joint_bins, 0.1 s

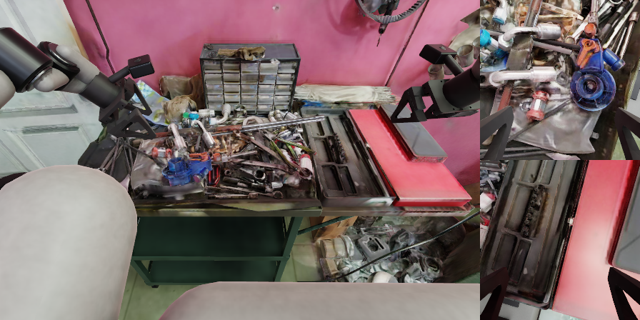R joints -17 73 11 -121 103 76 19, 501 -318 205, 47 18 -86, 26 -96 -6, 89. L joints -6 77 18 -128 29 42 -76, 495 266 188, 20 -54 -82, -94 -34 0, 89. Torso joints 539. Base. Camera 65 61 505, 70 0 -71, 1 -100 0

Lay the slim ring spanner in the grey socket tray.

128 128 128 128 128 128 128 252 128 128 128 128 128 128 128 253 128 132 129 128
